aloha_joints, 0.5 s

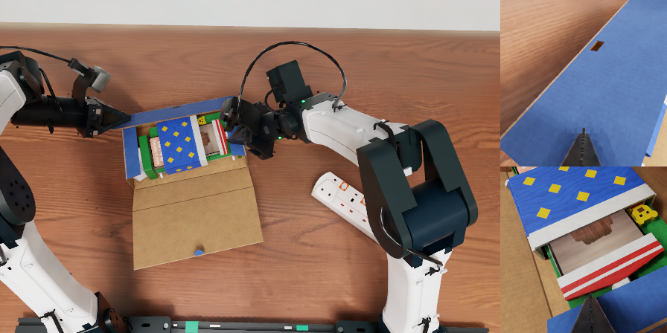R joints 25 121 79 -18 -41 -46, 390 45 74, 7 74 -67, 100 -10 -1, 0. L joints 21 121 89 -57 52 54, 416 278 117, 30 -72 -63, -63 -64 44, 0. Camera 43 1 750, 39 1 -92, 2 -100 -1
[0.358, 2.110, 1.548, -0.998, 0.904, 0.936, 0.00, 0.444, 2.118, 1.382, -0.314, -0.718, -0.800, 0.00]

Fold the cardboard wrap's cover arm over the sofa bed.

[0.339, 2.032, 1.331, -0.862, 0.819, 0.853, 0.00, 0.485, 1.989, 1.362, -0.386, -0.662, -0.806, 0.39]
